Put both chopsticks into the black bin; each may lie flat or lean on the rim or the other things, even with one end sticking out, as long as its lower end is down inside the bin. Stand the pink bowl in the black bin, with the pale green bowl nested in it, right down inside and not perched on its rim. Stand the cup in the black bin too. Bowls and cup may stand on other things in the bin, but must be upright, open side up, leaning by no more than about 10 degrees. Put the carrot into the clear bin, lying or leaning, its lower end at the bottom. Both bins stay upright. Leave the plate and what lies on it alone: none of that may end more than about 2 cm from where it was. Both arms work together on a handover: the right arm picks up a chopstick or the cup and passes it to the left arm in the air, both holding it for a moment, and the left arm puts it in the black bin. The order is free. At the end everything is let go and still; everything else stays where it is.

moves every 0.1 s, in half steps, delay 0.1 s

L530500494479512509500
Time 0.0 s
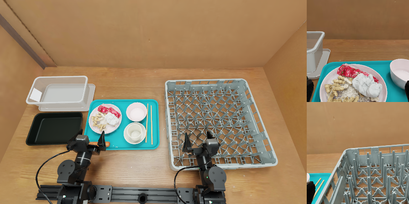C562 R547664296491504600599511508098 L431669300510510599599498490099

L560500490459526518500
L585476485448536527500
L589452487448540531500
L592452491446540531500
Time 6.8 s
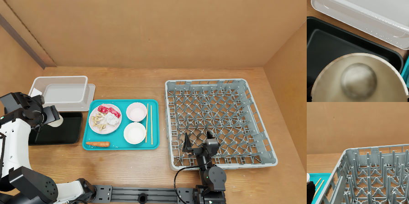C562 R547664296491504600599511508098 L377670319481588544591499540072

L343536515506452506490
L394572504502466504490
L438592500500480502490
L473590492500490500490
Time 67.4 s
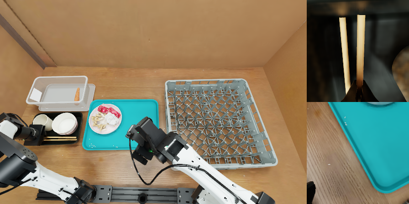C562 R486668285458589520548502588098 L354707303500599513502487599004

R533524514499520490500 L505518490498500496512
R533524514499520490500 L505518490498500496508
R529520512500516492500 L507518488498500494500
R519512509500510494500 L507516488498500494500
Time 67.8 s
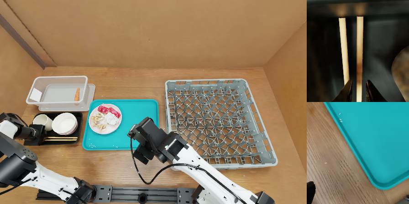C562 R488670286461589521551502586098 L354707303500599513503487599016

R510504503 L505516488
R506502502 L501492488500500498500
R504502502 L497466490502500502500
R504502500 L499422482500500500500
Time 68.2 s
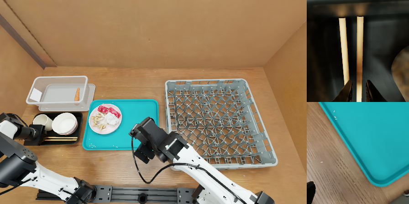C562 R490671286463590523554501584098 L354707303500599513502487599016

R504502500 L497378478
R504502500 L494350470503514518500
R504502500 L504348460502526532500
R504502500 L521380447494540540540
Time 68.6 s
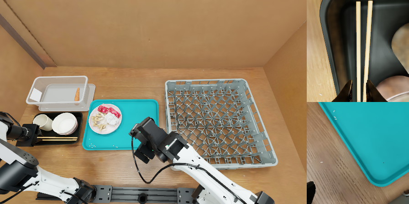C562 R490671287464590523555501584098 L358692298503599511504489599016

R504502500 L526410438489546547540
R504502500 L532450438482544539540
R504502500 L529470446482538533540
L512486467485526523531
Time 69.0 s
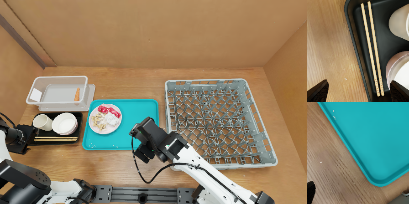C562 R490671287464590523555500584098 L362677290484598511525493597076

L505494478489516513512
L499500488492510506500
L501502490494506504500
L502502492494504504500
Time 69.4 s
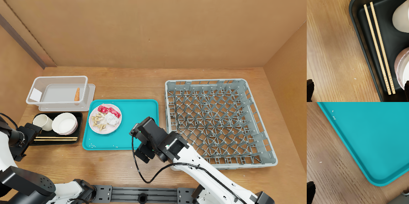C562 R490671287464590523555500583098 L363675287479597509532498595098

L502502492496502504500
L502502492496502504500
L504502492
L504502492
L502500494
